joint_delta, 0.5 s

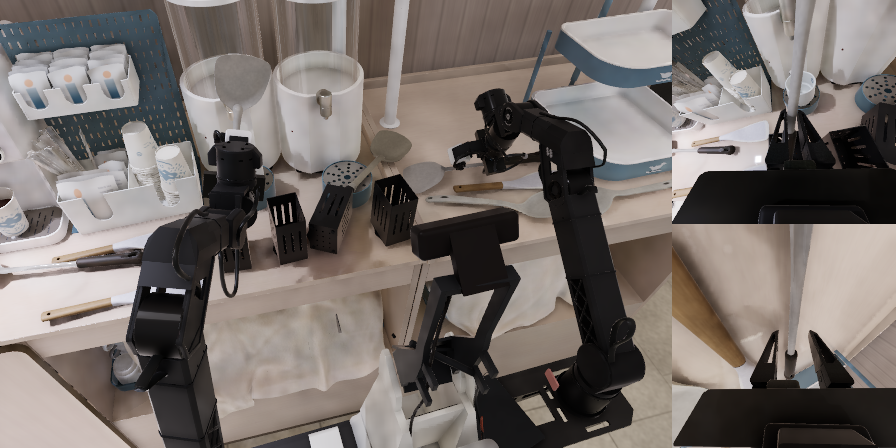R joints -3 145 -129 47 -10 -90, 546 -389 25, 44 -19 -88, 89 -6 45, 39. L joints -20 103 -65 -15 18 7, 465 216 199, 92 0 -39, -10 -96 -25, 13. Camera -203 197 769, 65 -18 -74, -26 -96 0

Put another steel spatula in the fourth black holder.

R499503514483501499488 L493536551445518505487
